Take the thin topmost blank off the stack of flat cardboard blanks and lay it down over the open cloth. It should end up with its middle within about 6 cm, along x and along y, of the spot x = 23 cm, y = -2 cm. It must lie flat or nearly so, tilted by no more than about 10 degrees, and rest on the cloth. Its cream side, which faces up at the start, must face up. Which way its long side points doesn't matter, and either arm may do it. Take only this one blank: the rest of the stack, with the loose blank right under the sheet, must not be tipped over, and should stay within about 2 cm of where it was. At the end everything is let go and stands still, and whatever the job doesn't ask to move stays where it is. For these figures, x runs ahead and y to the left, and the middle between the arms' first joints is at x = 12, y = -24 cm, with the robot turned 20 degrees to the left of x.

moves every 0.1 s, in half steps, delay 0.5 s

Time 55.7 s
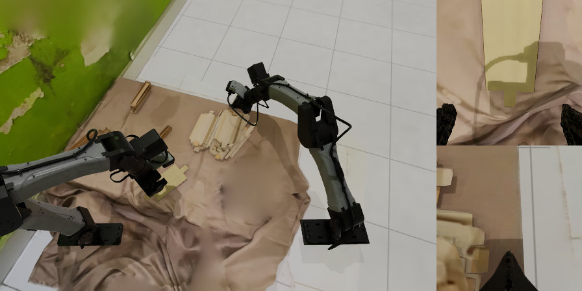C560 R522717422442579520533500594000 L451695329508599509566502425093

R503506497
R501506493
R498506490
R496506484
R493506479
R493506473
R489508470
R486506467496500495500
R486506462494500496500
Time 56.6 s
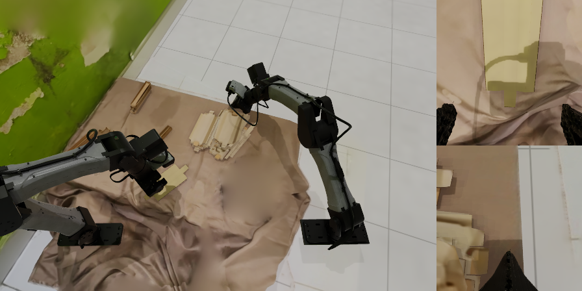C560 R522717422441578521533500594000 L451695329508599509566502425093

R488506462493498494500
R489506459491498495500
R489506459491498493500
R491506458491498493500
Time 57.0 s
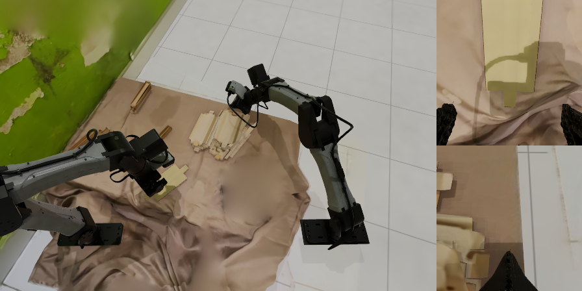C560 R521717422440577523534499594000 L451695329508599509566502425093

R491506458491498493500
R493506457489498494500
R494506459489498494500
R497506462489498494500
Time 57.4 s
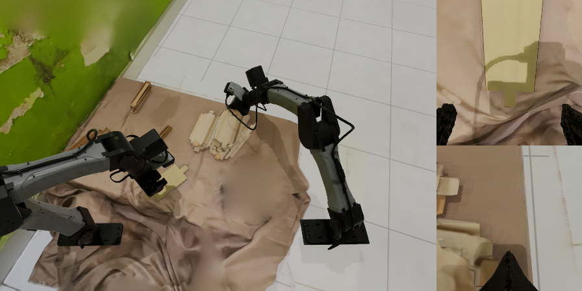C560 R519717421440576524534497594000 L451695329508599509566502425093

R498506464489498494500
R498506464489498494500
R498506464488498492500
R498506464488498492500
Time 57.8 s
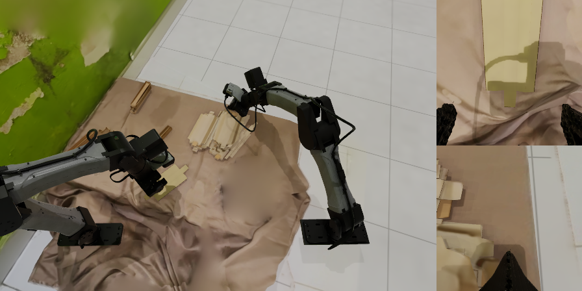C560 R518717420440576525535496594000 L451695329508599509566502425093

R498506464488496492500
R498506464489496494500
R498506464489496494500
R498506464489496494500
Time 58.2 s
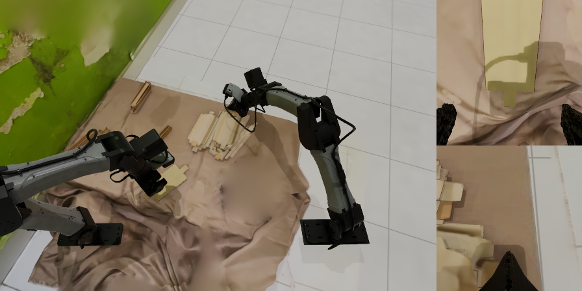C560 R518717419440576525535496594000 L451695329508599509566502425093

R500506465489498494500
R503506472489498494500
R509506481490500496500
R511506489492500497500
R509506492492500497500
R510506493494500496500
R509506496
R507504497
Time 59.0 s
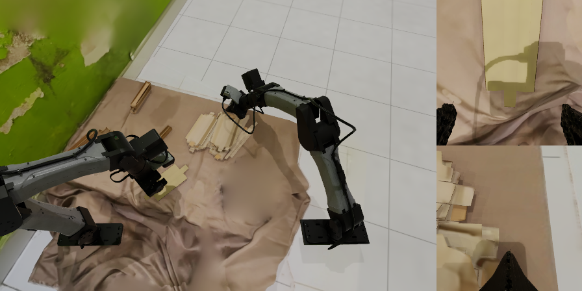C560 R516717416441577523533498594000 L451695329508599509566502425093

R508504499
R507504501
R507504501
R507506501
